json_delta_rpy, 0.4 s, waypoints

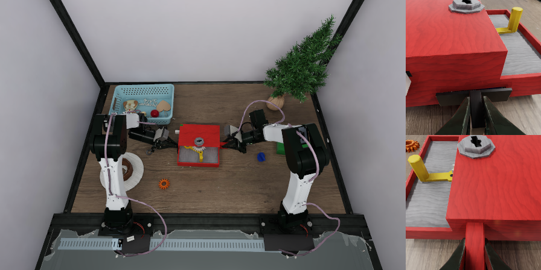R 328 -83 58, 1 86 -50, 100 -1 0, 14. L 336 142 47, -14 -92 -38, -99 14 2, 11. Camera -168 -8 952, 52 2 -85, 0 -100 -2

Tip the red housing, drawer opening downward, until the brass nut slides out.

{"right": {"position": {"x": -0.4, "y": -18.2, "z": -12.5}, "rotation": {"roll": -3.4, "pitch": 0.5, "yaw": -2.2}, "grip": 0.00}, "left": {"position": {"x": 3.0, "y": 0.1, "z": -9.8}, "rotation": {"roll": 3.8, "pitch": -1.5, "yaw": 2.9}, "grip": 0.06}}
